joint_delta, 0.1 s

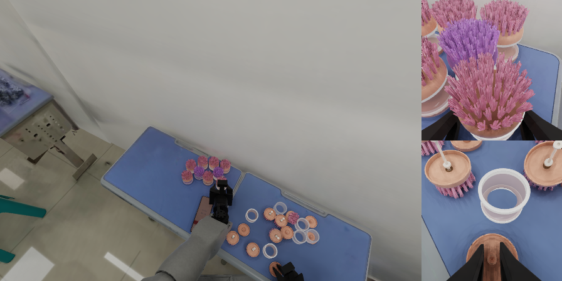R joints 32 -40 36 91 -23 7 -13, 195 -200 20, 67 31 -67, 42 -91 0, 16. L joints 6 6 -44 -54 26 -11 -27, 535 5 18, 88 -7 -48, -8 -100 0, 56. Torso joints -100. Base. Camera 161 61 972, 56 -1 -83, -1 -100 0

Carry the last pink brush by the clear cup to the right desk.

R498500500498500501503514 L501497501503500498500484
